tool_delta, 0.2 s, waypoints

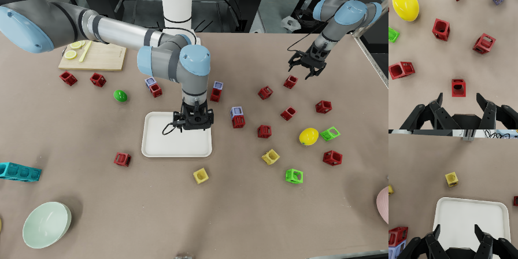R 22 592 265, 1 98 -19, -99 -1 -11, 88. L 563 622 603, 0 100 0, -83 0 55, 88. Camera 700, 4 91 41, 100 -5 0

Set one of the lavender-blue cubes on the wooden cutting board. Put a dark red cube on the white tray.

R453386514501503498500 L500500500
